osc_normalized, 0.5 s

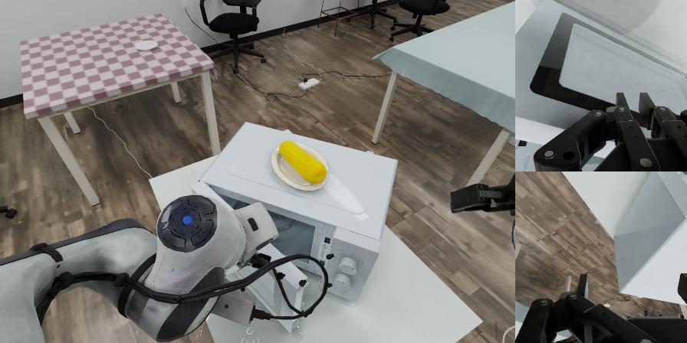R 346 -336 407, 47 -1 -88, 4 100 1, 88. L 352 67 226, 38 -12 -92, 32 95 1, 19. Camera 11 13 826, 71 4 -70, 3 -100 -3

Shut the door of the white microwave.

[0.000, 0.000, 0.000, 0.000, 0.000, 0.000, -1.00, 0.174, -0.258, -0.001, -0.034, -0.118, 0.076, 0.58]
